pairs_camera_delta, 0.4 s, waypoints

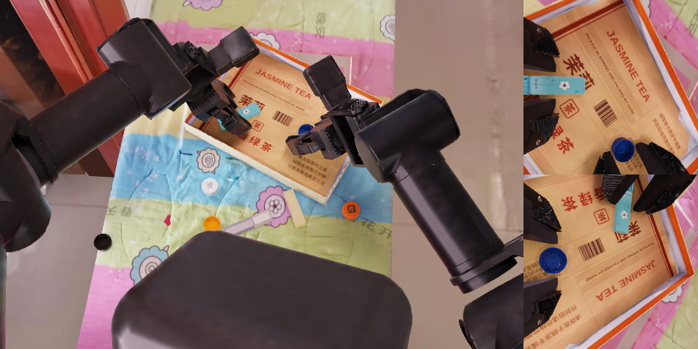R 87 -80 1091, -31 -9 95, 83 -52 22, 41. L -46 -115 1104, 39 16 91, 45 82 -34, 32. Camera 1002, 0 -39 -92

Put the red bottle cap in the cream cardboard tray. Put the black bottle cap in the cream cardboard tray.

R: position x=-1 y=-2 z=-22 rotation rx=+0.0 ry=+0.0 rz=-0.2 grip=+1 | L: position x=-3 y=-3 z=-19 rotation rx=-0.2 ry=-0.1 rz=-0.1 grip=+1
